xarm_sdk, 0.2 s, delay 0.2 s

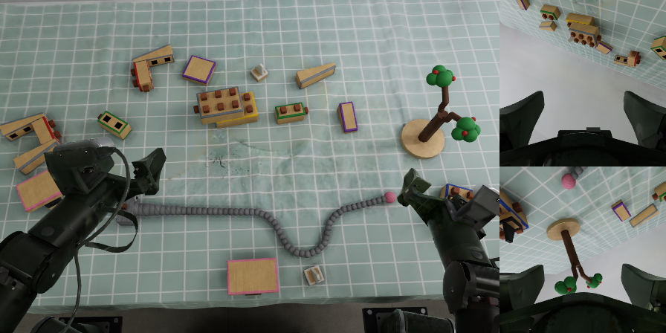R 230 -336 178, 81 -15 -57, 40 85 34, 91. L 268 165 253, 80 -36 -48, 14 89 -44, 100. Camera 3 -12 856, 38 -1 -93, -3 -100 0
right.set_servo_cartesian([230.3, -336.1, 178.4, 149.6, 48.3, 131.4])
right.set_gripper_position(772)
left.set_servo_cartesian([267.9, 164.9, 252.7, -137.7, 49.3, -154.2])
left.set_gripper_position(850)

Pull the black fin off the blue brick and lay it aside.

right.set_servo_cartesian([231.7, -347.0, 169.5, 142.5, 39.1, 116.7])
right.set_gripper_position(763)
left.set_servo_cartesian([271.1, 101.9, 276.3, -125.8, 37.7, -147.8])
